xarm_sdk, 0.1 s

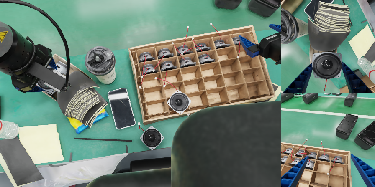R 431 -312 226, 75 23 -62, 29 -96 -1, 101. L 344 319 228, -3 -10 -99, -84 53 -3, 66. Camera 122 70 873, 23 -2 -97, -9 -100 0
right.set_servo_cartesian([430.5, -312.0, 225.9, -179.3, -51.9, 16.4])
right.set_gripper_position(850)
left.set_servo_cartesian([343.6, 319.4, 228.1, -178.3, -5.7, -122.5])
left.set_gripper_position(552)

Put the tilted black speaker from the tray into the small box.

left.set_servo_cartesian([379.0, 365.2, 216.4, -180.3, -8.9, -116.0])
left.set_gripper_position(423)
